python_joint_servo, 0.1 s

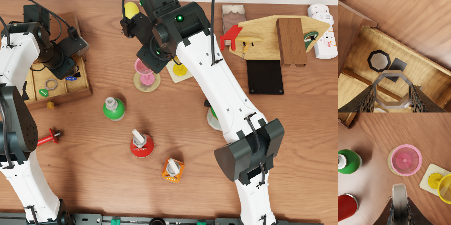R joints 31 126 134 -77 -9 -22, 414 27 219, 22 32 -92, 81 -59 -1, 11. L joints 7 124 99 -56 8 50, 455 291 64, 17 -10 -98, -68 -73 -5, 36. Camera 47 -26 869, 32 1 -95, 3 -100 0
right.servo_j([0.544, 2.199, 2.344, -1.347, -0.165, -0.377])
right.gripper.move(0.011)
left.servo_j([0.117, 2.167, 1.723, -0.969, 0.143, 0.880])
left.gripper.move(0.036)

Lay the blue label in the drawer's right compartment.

right.gripper.move(0.000)
left.servo_j([0.119, 2.232, 1.722, -0.939, 0.155, 0.881])
left.gripper.move(0.000)
